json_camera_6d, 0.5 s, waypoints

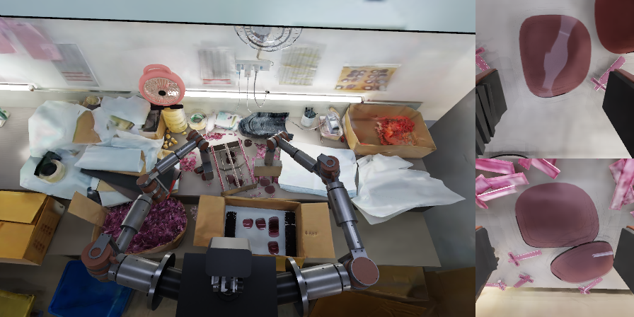R 156 122 1384, -2 68 73, 100 0 2, 72. L -168 84 1401, -2 52 86, -26 -83 49, 60. Camera 1430, 2 -51 -86
{"right": {"position": [0.156, 0.122, 1.384], "rotation": [-0.014, -0.735, 0.678, 1.000, 0.004, 0.025], "gripper": 0.072}, "left": {"position": [-0.168, 0.084, 1.401], "rotation": [-0.965, 0.212, -0.154, -0.261, -0.830, 0.494], "gripper": 0.060}}

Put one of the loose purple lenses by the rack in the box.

{"right": {"position": [0.157, 0.134, 1.398], "rotation": [-0.010, -0.739, 0.674, 1.000, 0.004, 0.020], "gripper": 0.072}, "left": {"position": [-0.169, 0.094, 1.417], "rotation": [-0.966, 0.207, -0.154, -0.256, -0.830, 0.496], "gripper": 0.060}}
